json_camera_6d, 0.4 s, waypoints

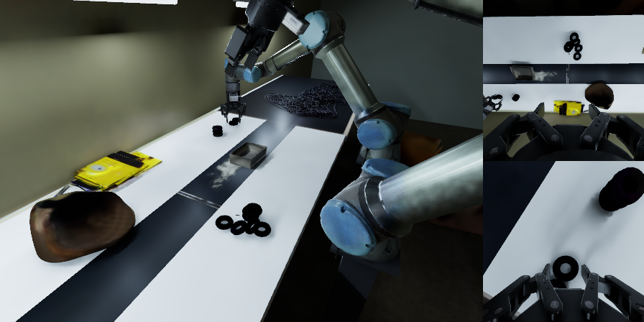R -45 -221 1416, -1 86 50, -99 5 -10, 64. L -7 -210 597, -41 64 65, -49 45 -75, 87. Camera 536, 0 -87 -50
{"right": {"position": [-0.045, -0.221, 1.416], "rotation": [0.109, 0.502, -0.858, -0.994, 0.047, -0.099], "gripper": 0.064}, "left": {"position": [-0.007, -0.210, 0.597], "rotation": [0.774, 0.620, -0.131, -0.486, 0.448, -0.751], "gripper": 0.087}}

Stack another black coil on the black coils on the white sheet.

{"right": {"position": [-0.045, -0.213, 1.420], "rotation": [0.109, 0.496, -0.862, -0.994, 0.057, -0.092], "gripper": 0.030}, "left": {"position": [-0.007, -0.210, 0.597], "rotation": [0.774, 0.620, -0.131, -0.486, 0.448, -0.751], "gripper": 0.087}}
